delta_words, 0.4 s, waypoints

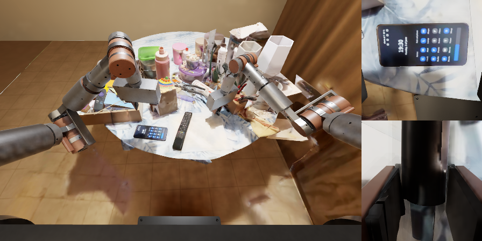R 196 629 550, -5 100 9, 86 0 52, 23. L -143 475 431, 2 99 16, 99 0 -14, 60. Base. Head 0 54. Camera 662, 1 80 61, 100 -1 0

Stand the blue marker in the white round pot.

R right 23 up 14 near 50 tipnear 6 cw 7 tipright 1 close 11 L left 91 up 21 away 35 ccw 9 close 1 B500500499 E500499
